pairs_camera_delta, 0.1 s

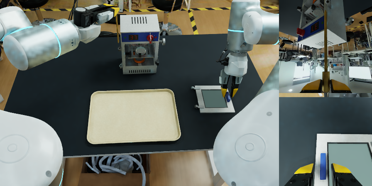R 399 8 1057, 2 93 36, -100 2 -1, 29. L -90 -307 853, 59 -45 67, -79 -48 38, 13. Camera 857, 1 -62 -79

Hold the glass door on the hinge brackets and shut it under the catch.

R: position x=+0 y=+4 z=+1 rotation rx=-0.1 ry=+0.1 rz=+0.0 grip=-1 | L: position x=+0 y=+0 z=+0 rotation rx=+0.0 ry=+0.0 rz=-0.1 grip=-13
